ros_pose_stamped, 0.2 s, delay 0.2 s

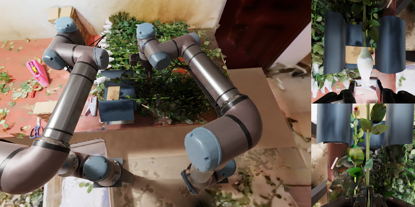R 466 43 1080, 1 0 -100, 100 4 1, 5. L 453 337 1125, 0 0 -100, -100 -4 0, 39. Camera -102 15 1847, 46 0 -89, -3 -100 -1
right_pose: {position: {x: 0.4657, y: 0.0427, z: 1.0796}, orientation: {x: 0.691, y: 0.723, z: 0.001, w: 0.003}}
right_gripper: {position: 0.0055}
left_pose: {position: {x: 0.4532, y: 0.3368, z: 1.1251}, orientation: {x: -0.722, y: 0.692, z: -0.001, w: 0.000}}
left_gripper: {position: 0.0393}

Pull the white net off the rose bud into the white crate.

right_pose: {position: {x: 0.4659, y: 0.0427, z: 1.0788}, orientation: {x: 0.691, y: 0.723, z: 0.001, w: 0.003}}
right_gripper: {position: 0.0000}
left_pose: {position: {x: 0.4515, y: 0.3390, z: 1.0837}, orientation: {x: -0.723, y: 0.691, z: -0.001, w: 0.001}}
left_gripper: {position: 0.0000}
